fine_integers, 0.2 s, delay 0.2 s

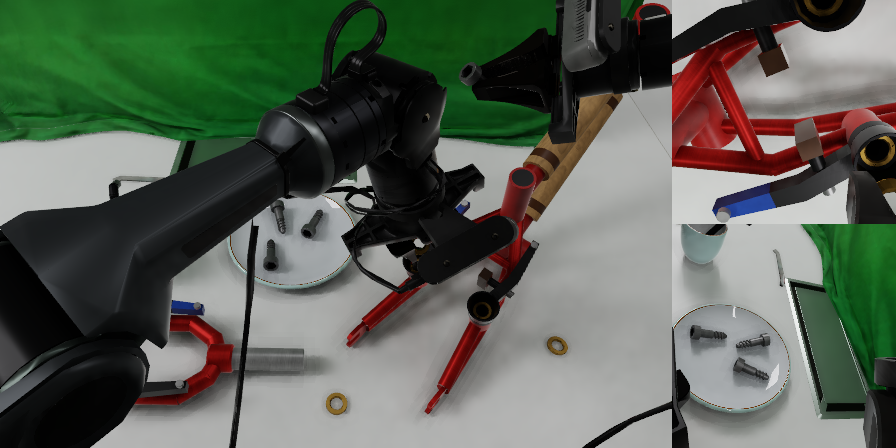R 456 -121 278, 36 81 -46, 90 -17 40, 12. L 363 -67 134, 20 -28 -94, -37 87 -34, 23. Camera 33 40 536, 67 -3 -75, 0 -100 3
45579,-12090,27801,-16747,-17553,-13863,1152,36306,-6745,13421,-6108,28976,-4850,2326

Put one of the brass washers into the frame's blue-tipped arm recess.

45575,-12089,27792,-16753,-17534,-13852,0,36596,-7143,10967,-6105,29421,-4284,1784
